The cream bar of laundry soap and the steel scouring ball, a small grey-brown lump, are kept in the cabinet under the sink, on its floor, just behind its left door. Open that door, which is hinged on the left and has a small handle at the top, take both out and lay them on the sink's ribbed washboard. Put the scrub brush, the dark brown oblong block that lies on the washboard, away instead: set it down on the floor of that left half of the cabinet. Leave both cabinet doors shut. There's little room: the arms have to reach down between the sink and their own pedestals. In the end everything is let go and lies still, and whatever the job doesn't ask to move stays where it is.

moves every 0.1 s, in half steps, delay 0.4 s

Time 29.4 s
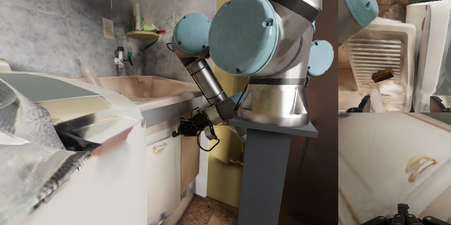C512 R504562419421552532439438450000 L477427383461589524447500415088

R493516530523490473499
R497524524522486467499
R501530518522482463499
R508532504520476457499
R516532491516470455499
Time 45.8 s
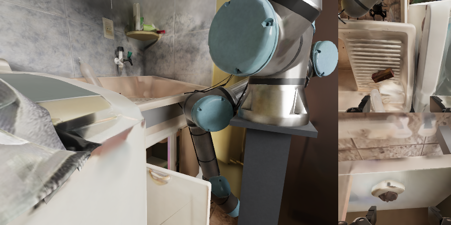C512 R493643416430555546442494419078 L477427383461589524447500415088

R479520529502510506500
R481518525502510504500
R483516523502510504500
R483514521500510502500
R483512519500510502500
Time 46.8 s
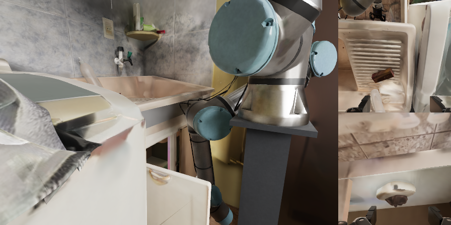C512 R488649424432549554435492425078 L477427383461589524447500415088

R492504508500506500500
R492504508
R492504508500506500500
R492504508
R492504508
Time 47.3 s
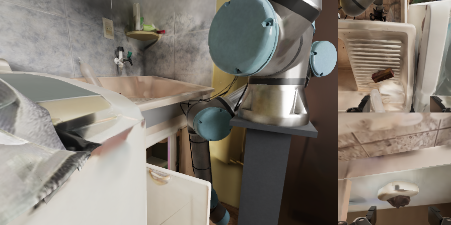C512 R486651426434549557431493428078 L477427383461589524447500415088

R492502506500506500500
R494502506
R494502506
R492502504500504500500
R492502504502504500500
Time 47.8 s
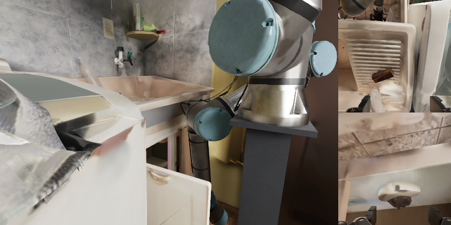C512 R484651427436549559430493429078 L477427383461589524447500415088

R492502506
R494502506502504500500
R494502504500504500500
R494502504
R494502504500504500500
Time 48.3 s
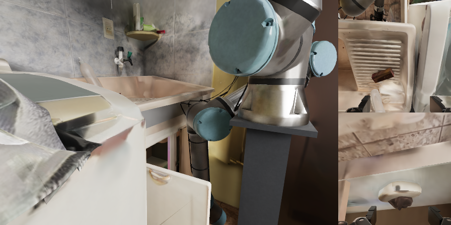C512 R484652428437549561428493431078 L477427383461589524447500415088

R496500504
R496500502
hold
hold
hold
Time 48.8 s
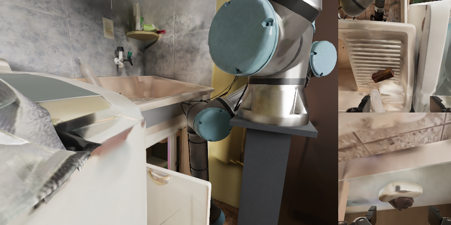C512 R483652429438549562427494432078 L477427383461589524447500415088

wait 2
R492500504500506500500
R482502509502512498500
R477504515502518498500
R471504519502522498500
R471504521504522498500
R473504523504522498500
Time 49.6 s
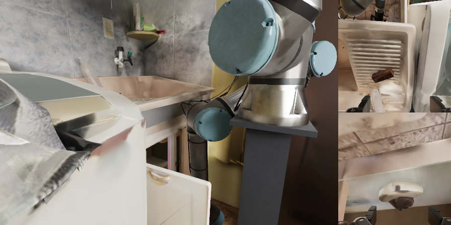C512 R482652430440549563426494433078 L477427383461589524447500415088

R477504521504518498500
R481504521502516498500
R483504519502514500500
R483504519502514500500
R485502517502512500500
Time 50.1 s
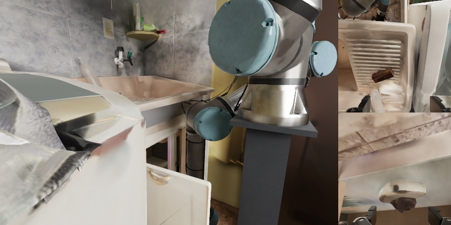C512 R479654432447549570419496442078 L477427383461589524447500415088

R489504517502510500500
R491504516502510498500
R493506516502510498500
R495506516502510498500
R495506514502508498500
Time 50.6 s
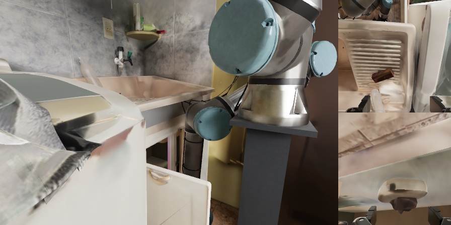C512 R476654435453548574415497448078 L477427383461589524447500415088

R495504514502508498500
R496504510
R496504510
R498504508502504500500
R498504508
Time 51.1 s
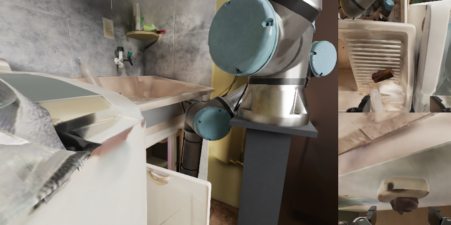C512 R475655437457548577412498452078 L477427383461589524447500415088

R498504508502504500500
R498504510500506500500
R498504510
R498502510500506498500
R496502508
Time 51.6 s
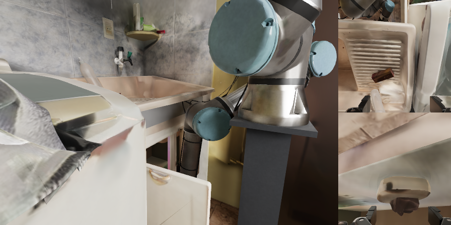C512 R474655438459547578411499454078 L477427383461589524447500415088

R494500508
R492498508502504500500
R492498508502504500500
R492500508
R496500506
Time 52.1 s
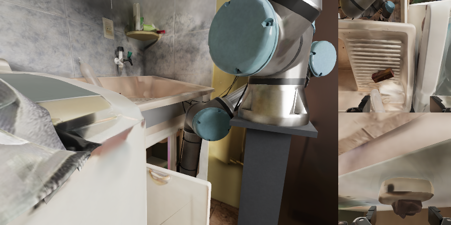C512 R474656440461547579410500456078 L477427383461589524447500415088

R500502504
R500502504500502500460
R502502502500502500460
R502502502500502500460
hold
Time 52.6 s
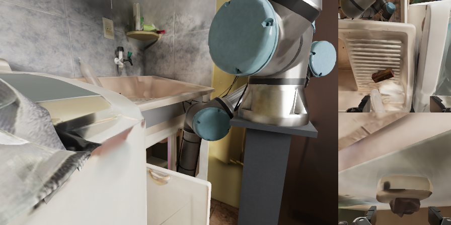C512 R473656441463547580409500458078 L477427383461589524447500415088

R500500500500500500460
R500500500500500500460
R500500500500500500462
R500500500500500500463
R500500500500500500470
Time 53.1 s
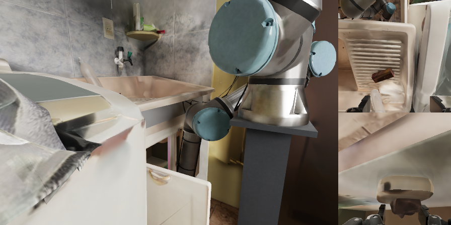C512 R473656441463547581409500459045 L477427383461589524447500415088

R500500500500500500470
R500500500500500500470
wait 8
R504484496502494502490
R510468492504490506490
R515458485504484508490
R515454481504482510490
R515454477502480510490
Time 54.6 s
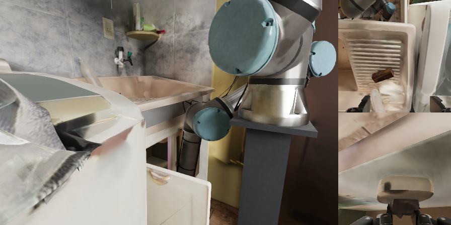C512 R473656441463546581409500459030 L477427383461589524447500415088

R515458475502478510490
R511470479502482508490
R507478486500488506490
R504488490500492504490
R502494494
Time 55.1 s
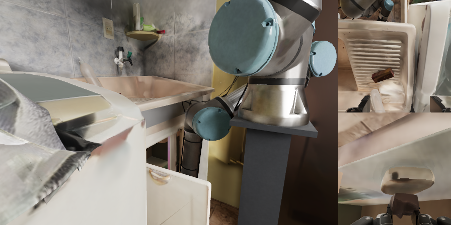C512 R476651439456543579412498452030 L477427383461589524447500415088

R500496496
hold
hold
hold
hold
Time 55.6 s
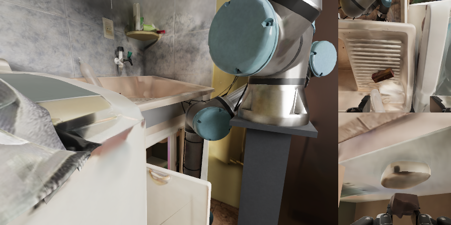C512 R477648437450542576415495447030 L477427383461589524447500415088

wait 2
R502494494500496502490
R505488488500490504490
R511484481500484504490
R517482477500478506490
R521482473500476506490
R523482471500474506490
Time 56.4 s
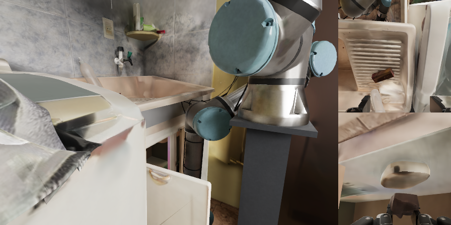C512 R477648437449542575416495446030 L477427383461589524447500415088

R527482469498474506490
R528482467498474504490
R525486473498478504490
R527482469498478502490
R528476467498478502490
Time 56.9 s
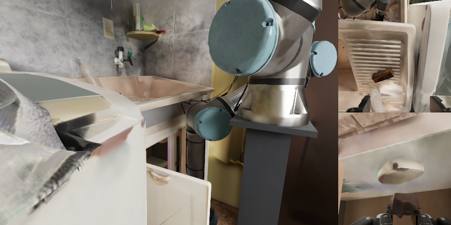C512 R479645433440540569423492437030 L477427383461589524447500415088

R530470461498480500490
R532464456498480496490
R532458456496484494490
R532452456496486492490
R530448459496488490490
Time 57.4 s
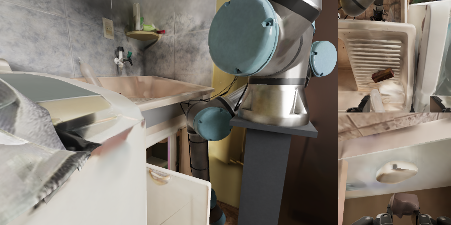C512 R483642428431540561431490428030 L477427383461589524447500415088

R530446459495490488490
R528444461497492488490
R528442463497494488490
R528442463500494490490
R528442463502496490490
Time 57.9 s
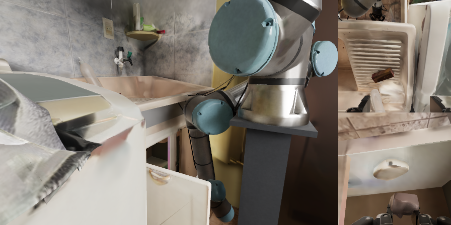C512 R488636422428543554437491423030 L477427383461589524447500415088

R526442463502496490490
R524440465502496490490
R524438467500496490490
R523436469500496490490
R525424475497494484490
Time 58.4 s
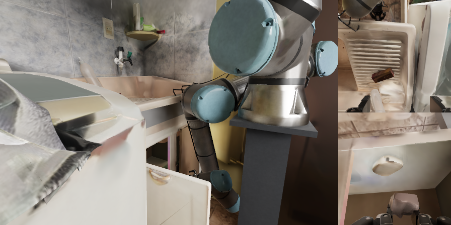C512 R492626415429548551440495420030 L477427383461589524447500415088

R527412481495490480490
R531390489487486471490
R534370496478484461490
R540354500472482455490
R544342502468480451490
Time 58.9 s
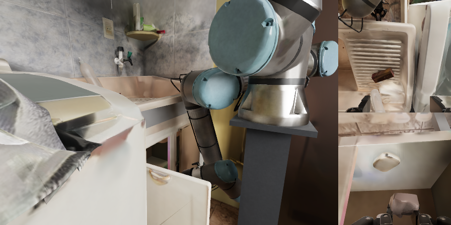C512 R495617411430552549441498419030 L477427383461589524447500415088

R554332497466480450490
R546370498474486461490
R554364491474486463490
R561360485476486465490
R569346479476486465490
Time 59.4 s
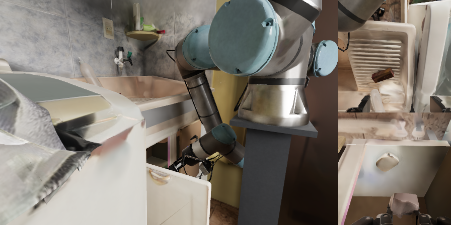C512 R500598410438570537448500414030 L477427383461589524447500415088

R575332474477486469490
R561370479483490477490
R563366479483492481490
R561360477483494485490
R563344473483496487490
